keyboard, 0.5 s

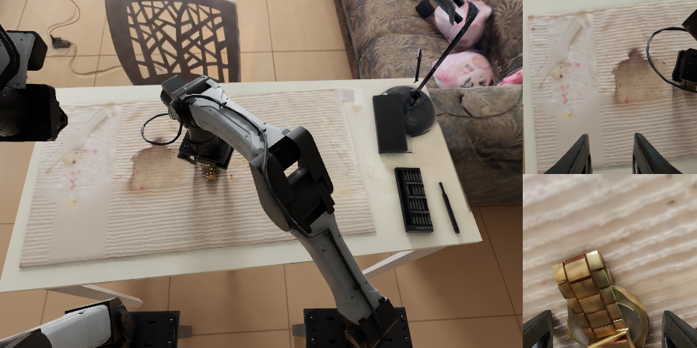R -91 710 365, 0 100 -1, 97 0 -25, 68. L -285 405 274, -2 87 50, 100 0 3, 29. Camera 728, 4 90 43, 100 -5 0

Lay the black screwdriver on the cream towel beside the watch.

R> d1 r12 s1
